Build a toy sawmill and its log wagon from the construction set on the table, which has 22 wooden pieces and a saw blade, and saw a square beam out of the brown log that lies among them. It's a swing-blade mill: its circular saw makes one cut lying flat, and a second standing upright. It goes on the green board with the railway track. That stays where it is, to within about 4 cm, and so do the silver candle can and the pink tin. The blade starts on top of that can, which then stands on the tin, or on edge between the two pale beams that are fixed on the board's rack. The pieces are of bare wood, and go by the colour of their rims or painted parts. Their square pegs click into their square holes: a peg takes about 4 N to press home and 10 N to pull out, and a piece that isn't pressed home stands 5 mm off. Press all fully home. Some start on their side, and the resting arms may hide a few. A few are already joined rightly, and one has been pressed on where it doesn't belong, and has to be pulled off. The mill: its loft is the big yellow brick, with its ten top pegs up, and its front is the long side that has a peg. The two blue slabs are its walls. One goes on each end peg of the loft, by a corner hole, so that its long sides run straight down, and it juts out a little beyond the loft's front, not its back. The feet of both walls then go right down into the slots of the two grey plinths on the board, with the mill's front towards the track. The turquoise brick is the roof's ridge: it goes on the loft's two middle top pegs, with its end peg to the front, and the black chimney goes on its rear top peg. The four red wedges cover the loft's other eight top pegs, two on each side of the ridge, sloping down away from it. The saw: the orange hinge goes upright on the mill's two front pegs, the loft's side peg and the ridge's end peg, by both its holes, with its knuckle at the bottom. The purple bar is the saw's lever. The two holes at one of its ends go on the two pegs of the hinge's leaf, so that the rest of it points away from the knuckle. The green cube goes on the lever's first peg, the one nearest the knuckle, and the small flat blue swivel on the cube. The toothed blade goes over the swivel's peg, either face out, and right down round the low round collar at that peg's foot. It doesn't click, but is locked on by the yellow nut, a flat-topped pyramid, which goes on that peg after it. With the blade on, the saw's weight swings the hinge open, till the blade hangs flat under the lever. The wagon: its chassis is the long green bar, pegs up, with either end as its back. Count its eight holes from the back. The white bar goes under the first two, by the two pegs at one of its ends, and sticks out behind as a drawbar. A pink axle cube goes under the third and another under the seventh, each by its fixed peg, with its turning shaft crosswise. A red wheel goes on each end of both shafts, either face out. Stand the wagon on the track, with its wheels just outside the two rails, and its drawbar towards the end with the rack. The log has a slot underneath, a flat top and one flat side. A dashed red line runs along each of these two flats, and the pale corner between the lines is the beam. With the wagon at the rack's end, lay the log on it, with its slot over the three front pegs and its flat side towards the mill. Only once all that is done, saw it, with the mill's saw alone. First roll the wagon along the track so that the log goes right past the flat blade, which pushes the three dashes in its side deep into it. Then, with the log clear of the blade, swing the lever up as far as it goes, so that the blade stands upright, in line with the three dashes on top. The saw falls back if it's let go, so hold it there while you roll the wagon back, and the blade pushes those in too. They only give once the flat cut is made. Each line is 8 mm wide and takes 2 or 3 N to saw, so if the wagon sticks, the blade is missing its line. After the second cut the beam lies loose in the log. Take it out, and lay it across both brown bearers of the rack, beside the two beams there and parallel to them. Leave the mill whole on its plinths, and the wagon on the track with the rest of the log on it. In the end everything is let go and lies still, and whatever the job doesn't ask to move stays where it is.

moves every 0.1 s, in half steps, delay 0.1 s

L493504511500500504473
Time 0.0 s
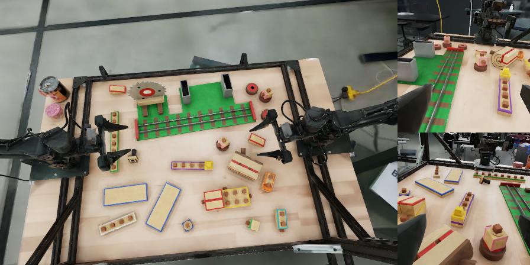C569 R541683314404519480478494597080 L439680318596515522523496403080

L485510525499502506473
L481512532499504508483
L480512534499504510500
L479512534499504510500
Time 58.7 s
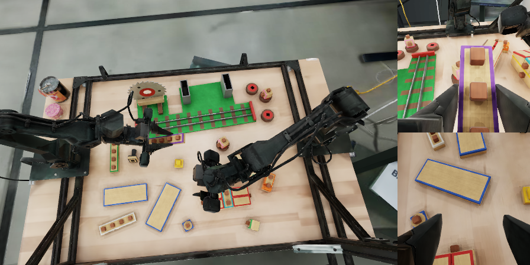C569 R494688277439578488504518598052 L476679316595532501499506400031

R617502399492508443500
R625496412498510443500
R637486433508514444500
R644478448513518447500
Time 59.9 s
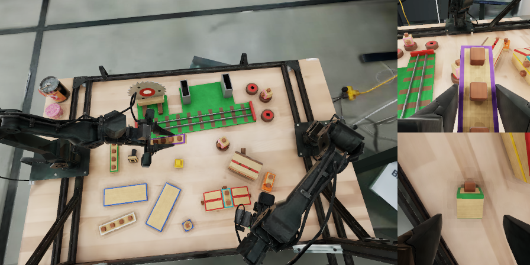C569 R541702250501600499532501595052 L476679316595532500498506400031

hold
hold
R498526498
R498554496
R500568498502500500492
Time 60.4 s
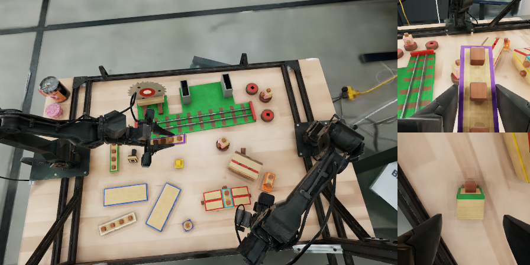C569 R541703250501600499532501595052 L476679316595532500498506400031

R500564500502498500492
R498546500500500500494
R500538500
R500520500500500500460
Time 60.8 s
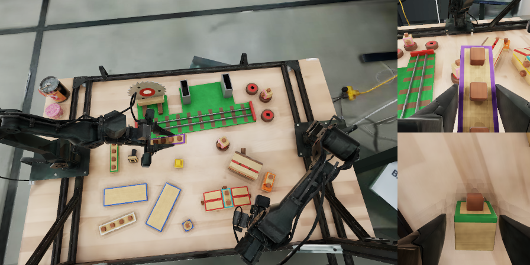C569 R541716250501600499532501595045 L476679316595532500498506400031

R502508500500500500460
R502500502500500500468
R500500500500500500470
R500500500500500500470
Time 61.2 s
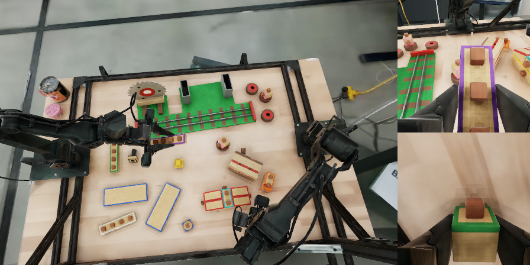C569 R541718250501600499532501595031 L476679316595532500498506400031

R500500500500500500470
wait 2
R498470500
R496442502
R458416500493496509490
R424406500488492519490
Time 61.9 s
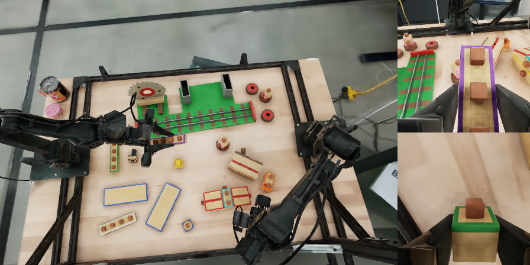C569 R540711250500600498532501595031 L476679316595532500498506400031

R405398509485488525490
R408398517487488525490
R411396527489490527490
R414392534491492527490
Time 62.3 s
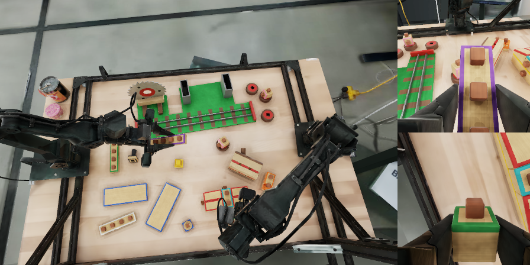C569 R522691252485598488523515596031 L476679316595532500498506400031

R423390543495492530490
R427388549497492530490
R434392560499494530490
R439392568501494532490
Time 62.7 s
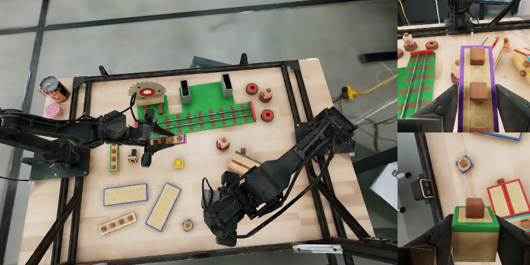C569 R507670260467593483514522596031 L476679316595532500498506400031

R430414581504494539490
R419434588508494543490
R408468597512496543490
R403492601516498546490
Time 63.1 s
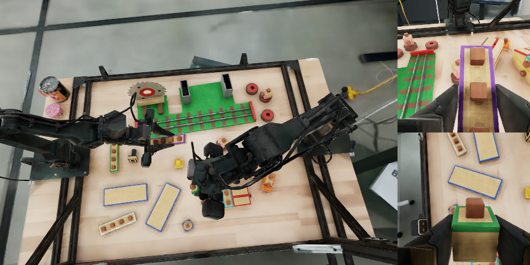C569 R492655276445582484503522597031 L476679316595532500498506400031

R419510610522502544490
R434514622526504545490
R459514629528506543490
R475514630530508541490
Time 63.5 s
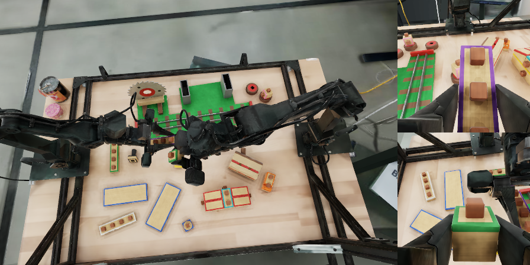C569 R478656295425565492499510599031 L476679316595532500498506400031

R497528594521508526490
R513540554513506513490
R512526517506502505490
R505508509
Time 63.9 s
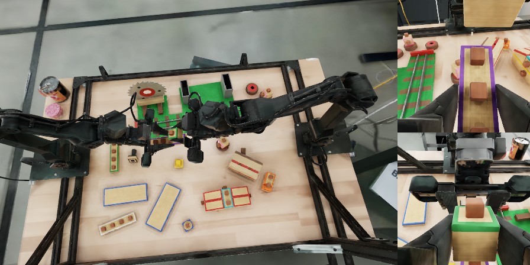C569 R476662315413549504502495600031 L476679316595532500498506400031

R500496502
hold
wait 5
R490512501
R486522503498500498490
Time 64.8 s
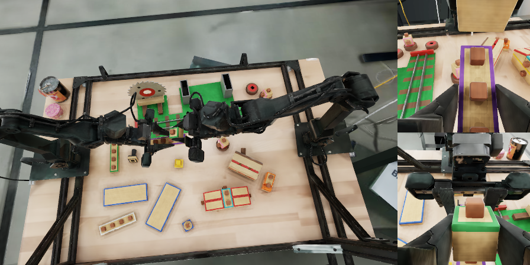C569 R476662315413549505502494600031 L476679316595532500498506400031

R484528502
R490518503
R498514502
R504512498
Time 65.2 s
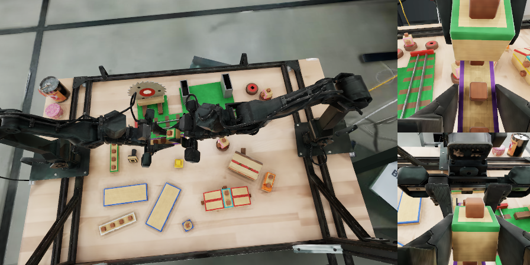C569 R474666316413549505503495600031 L476679316595532500498506400031

R504516498
R504510500
R502506500
hold
